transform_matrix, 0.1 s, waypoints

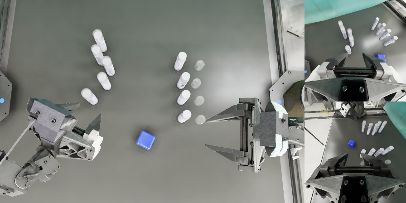R -94 -160 145, 8 85 -52, 100 -8 1, 48. L -51 132 129, 68 -34 -65, -43 -90 2, 51. Camera -137 -3 677, 21 -3 -98, 1 -100 4
right matrix: 0.037 0.996 0.075 -0.094 0.523 -0.083 0.848 -0.160 0.851 0.008 -0.524 0.145; gripper: 0.048
left matrix: 0.594 -0.430 0.679 -0.051 -0.263 -0.902 -0.341 0.132 0.760 0.024 -0.650 0.129; gripper: 0.051

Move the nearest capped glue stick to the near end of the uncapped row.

right matrix: 0.045 0.996 0.072 -0.098 0.522 -0.085 0.849 -0.158 0.852 -0.001 -0.524 0.152; gripper: 0.050
left matrix: 0.597 -0.370 0.712 -0.038 -0.245 -0.929 -0.277 0.155 0.764 -0.009 -0.645 0.095; gripper: 0.052
